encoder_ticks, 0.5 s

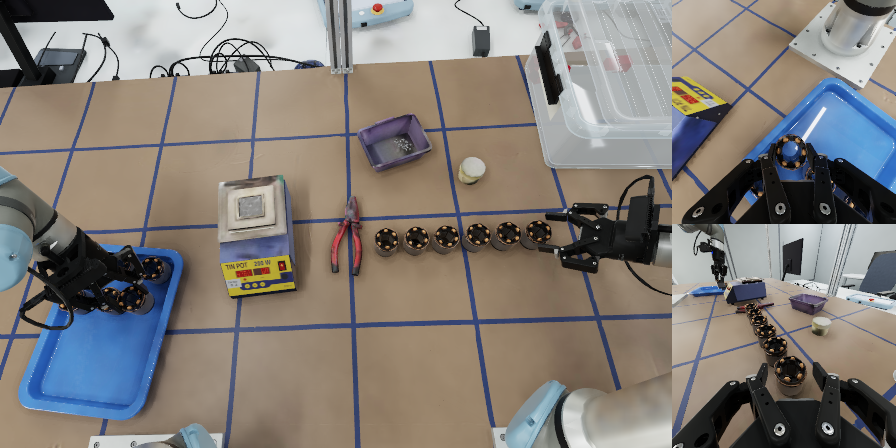R joints 40 -70 129 -109 -36 -136, 475 -403 54, 38 80 -46, 90 -43 -1, 72. L joints -59 -94 -122 -76 87 173, 365 424 88, -30 -23 -93, -61 79 0, 51. Camera 179 -8 793, 41 4 -91, -3 -100 -6
2499,1247,3512,810,1636,503,72,1379,982,659,1185,3042,4020,51

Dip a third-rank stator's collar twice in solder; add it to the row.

2490,1199,3498,879,1629,492,73,1378,1012,686,1132,3042,4020,11
